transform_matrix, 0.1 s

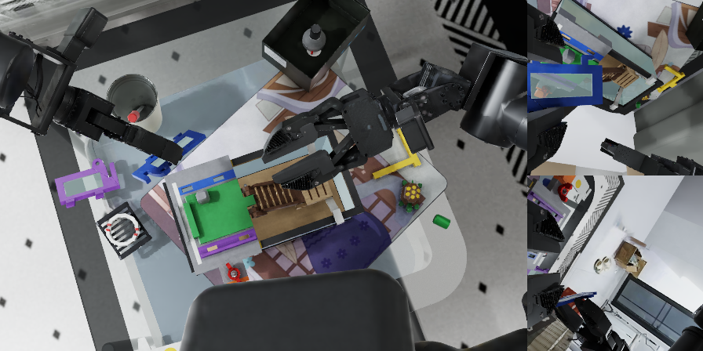R 320 -69 281, -8 97 -22, 85 19 49, 23. L 396 70 258, -45 -61 -65, -52 -41 75, 49. Camera 130 16 1174, 20 -7 -98, -33 -94 0
right matrix: -0.518 0.851 -0.084 0.320 0.150 0.187 0.971 -0.069 0.842 0.491 -0.224 0.281; gripper: 0.023
left matrix: 0.723 -0.521 -0.454 0.396 -0.678 -0.408 -0.612 0.070 0.134 0.750 -0.648 0.258; gripper: 0.049

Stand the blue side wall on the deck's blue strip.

right matrix: -0.517 0.852 -0.085 0.320 0.150 0.188 0.971 -0.070 0.843 0.489 -0.225 0.281; gripper: 0.022
left matrix: 0.688 -0.513 -0.513 0.371 -0.708 -0.319 -0.630 0.055 0.160 0.797 -0.583 0.256; gripper: 0.007
